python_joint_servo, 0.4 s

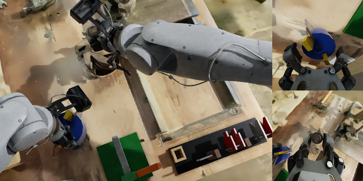R joints 8 -71 -12 -76 7 23 24, 621 42 174, 67 46 -59, 56 -83 0, 39. L joints -2 -38 11 -101 13 -17 -62, 407 200 50, 7 -15 -99, -93 -37 -1, 119. Camera 223 42 798, 30 -9 -95, -29 -96 0
right.servo_j([0.144, -1.241, -0.211, -1.329, 0.117, 0.404, 0.417])
right.gripper.move(0.039)
left.servo_j([-0.038, -0.670, 0.198, -1.769, 0.226, -0.300, -1.090])
left.gripper.move(0.119)

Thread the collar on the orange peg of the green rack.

right.servo_j([0.203, -1.178, -0.168, -1.430, 0.146, 0.425, 0.443])
right.gripper.move(0.000)
left.servo_j([-0.106, -0.638, 0.164, -1.820, 0.143, -0.304, -1.178])
left.gripper.move(0.120)
